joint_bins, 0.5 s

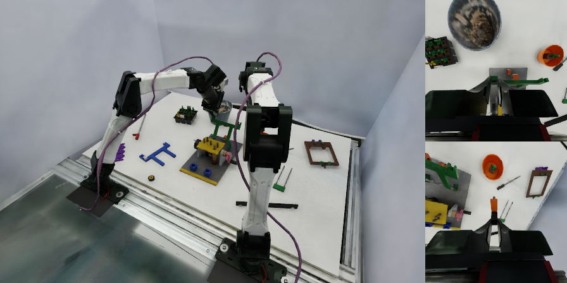R joints 24 107 107 -63 14 -4, 401 -176 201, 50 -4 -86, 34 -91 24, 14. L joints -31 126 119 -47 -19 -24, 487 66 149, 65 0 -76, 0 -100 0, 18. Camera -290 -340 692, 68 37 -63, 47 -88 -1

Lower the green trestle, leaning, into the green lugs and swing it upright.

128 128 128 128 128 128 0 128 124 118 135 128 128 0
